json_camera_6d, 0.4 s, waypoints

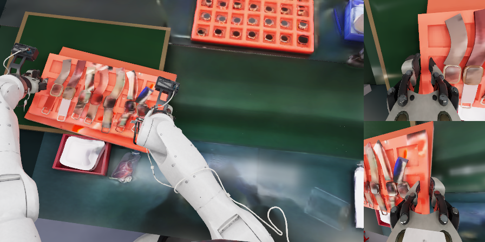R -71 -37 968, -6 -32 95, 93 32 17, 23. L -480 -141 1002, 5 -29 96, 97 24 2, 19. Camera 1023, 0 -29 -96
{"right": {"position": [-0.071, -0.037, 0.968], "rotation": [0.351, -0.894, -0.278, 0.934, 0.315, 0.167], "gripper": 0.023}, "left": {"position": [-0.480, -0.141, 1.002], "rotation": [0.235, -0.928, -0.290, 0.971, 0.239, 0.022], "gripper": 0.019}}

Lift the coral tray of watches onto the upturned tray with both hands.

{"right": {"position": [-0.073, -0.038, 0.966], "rotation": [0.352, -0.894, -0.278, 0.934, 0.314, 0.171], "gripper": 0.000}, "left": {"position": [-0.479, -0.150, 0.996], "rotation": [0.238, -0.921, -0.308, 0.970, 0.241, 0.029], "gripper": 0.000}}
